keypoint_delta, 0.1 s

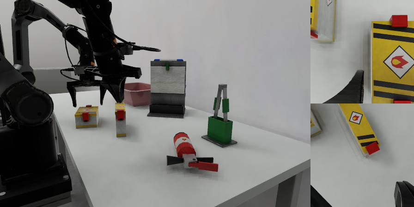R -94 102 531, 14 91 40, 95 0 -32, 0. L -251 168 754, 11 90 -42, -98 2 -21, 90. Camera 243, 0 22 97, 100 0 0

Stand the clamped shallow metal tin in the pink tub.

R500500500496500501504500499 L504530485496497499496500497
